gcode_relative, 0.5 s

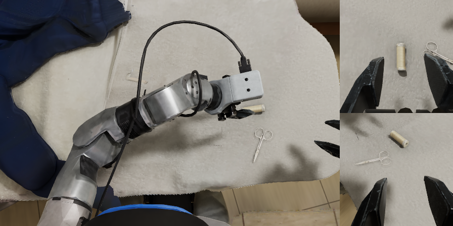R 196 -320 152, 47 58 -67, 80 -60 3, 39. L 273 -181 127, 7 -78 -62, -100 -8 -1, 42. Camera 100 -14 710, 25 -1 -97, -3 -100 0

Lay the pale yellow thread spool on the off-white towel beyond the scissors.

M2
